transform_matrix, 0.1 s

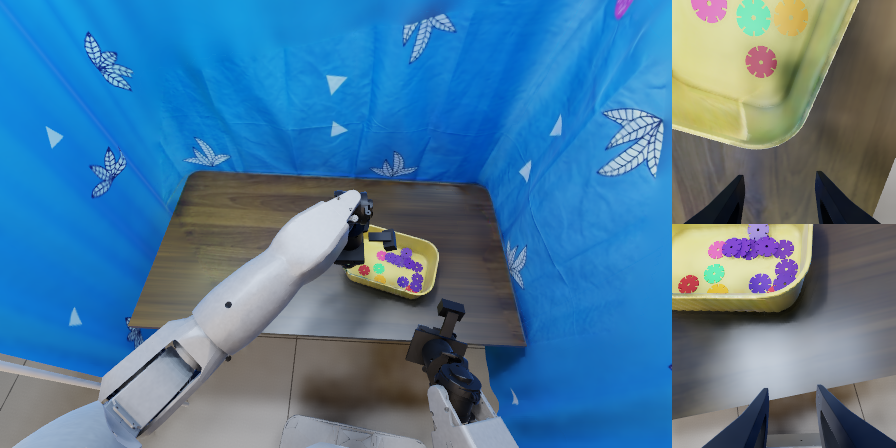R 372 -93 110, 66 6 -75, -6 -99 -13, 30. L 508 105 128, 1 1 -100, -98 -17 -1, 43. Base. Head 10 58. Camera 147 69 844, 53 9 -84, 18 -98 0
right matrix: 0.749 -0.063 0.660 0.372 -0.134 -0.989 0.058 -0.093 0.649 -0.132 -0.749 0.110; gripper: 0.030
left matrix: 0.175 -0.985 0.011 0.508 -0.985 -0.175 0.006 0.105 -0.004 -0.011 -1.000 0.128; gripper: 0.043
base: 0.000 0.000 0.000
head: 0.178 1.004

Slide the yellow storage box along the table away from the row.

right matrix: 0.749 -0.061 0.660 0.372 -0.133 -0.989 0.059 -0.093 0.649 -0.132 -0.749 0.110
left matrix: 0.175 -0.984 0.011 0.509 -0.985 -0.175 0.006 0.105 -0.004 -0.012 -1.000 0.128; gripper: 0.044
base: 0.009 0.001 -0.006
